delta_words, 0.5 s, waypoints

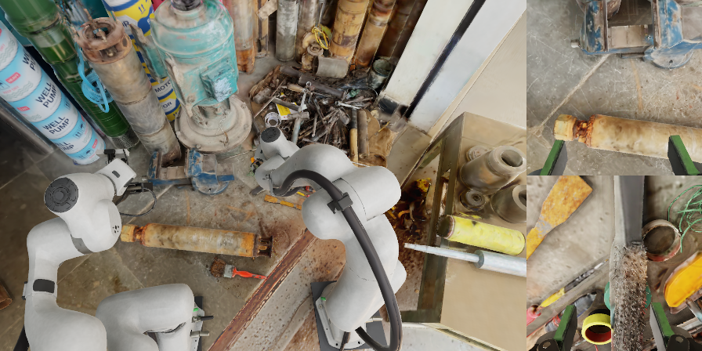R 65 1120 618, 16 98 8, -46 0 89, 63. L -422 810 404, -4 87 48, 100 1 7, 86. Camera 1213, -1 88 48, 100 2 0

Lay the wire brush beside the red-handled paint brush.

R left 6 down 16 away 10 tipnear 1 tipleft 1 close 1
